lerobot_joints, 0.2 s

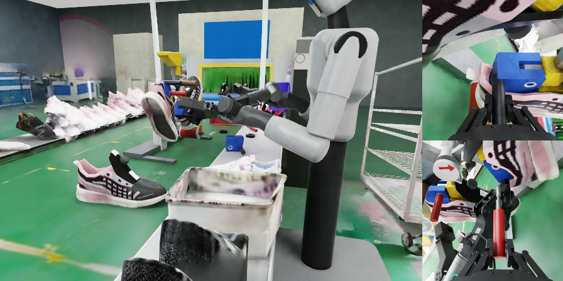R joints -8 4 -29 -125 68 15 -40, 447 3 165, 87 40 -28, -3 -52 -85, 16. L joints -13 9 21 -98 -84 20 24, 570 20 129, 82 -52 -25, -3 -47 88, 17. Camera 146 1144 328, 27 -93 -25, -96 -28 1
{"right_j1.pos": -7.6, "right_j2.pos": 4.3, "right_j3.pos": -29.1, "right_j4.pos": -124.7, "right_j5.pos": 67.5, "right_j6.pos": 14.7, "right_j7.pos": -40.3, "right_grip.pos": 22, "left_j1.pos": -13.0, "left_j2.pos": 9.3, "left_j3.pos": 20.8, "left_j4.pos": -97.7, "left_j5.pos": -83.9, "left_j6.pos": 20.1, "left_j7.pos": 24.0, "left_grip.pos": 23}

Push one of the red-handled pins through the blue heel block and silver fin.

{"right_j1.pos": -2.3, "right_j2.pos": 5.9, "right_j3.pos": -29.2, "right_j4.pos": -121.8, "right_j5.pos": 70.5, "right_j6.pos": 12.5, "right_j7.pos": -41.6, "right_grip.pos": 0, "left_j1.pos": -13.0, "left_j2.pos": 9.3, "left_j3.pos": 20.8, "left_j4.pos": -97.7, "left_j5.pos": -83.9, "left_j6.pos": 20.1, "left_j7.pos": 24.0, "left_grip.pos": 0}
